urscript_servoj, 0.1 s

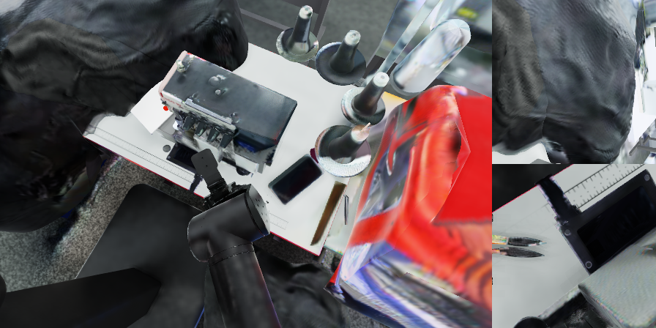R joints -2 -53 41 -116 -24 58 17, 314 -225 48, 20 27 -94, 81 -59 0, 44. L joints 24 8 24 -152 -19 71 -54, 363 334 307, 80 -20 -57, -26 -97 -2, 107. Camera 220 -345 783, 26 13 -96, 44 -90 0
servoj([-0.0407, -0.9283, 0.7199, -2.0292, -0.4202, 1.0057, 0.2892]) # right
rq_move(151) # right
servoj([0.4107, 0.1399, 0.4273, -2.6587, -0.3236, 1.2328, -0.9429]) # left
rq_move(0) # left

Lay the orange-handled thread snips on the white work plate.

servoj([-0.0591, -0.8857, 0.7629, -1.9494, -0.3868, 0.9583, 0.2994]) # right
rq_move(154) # right
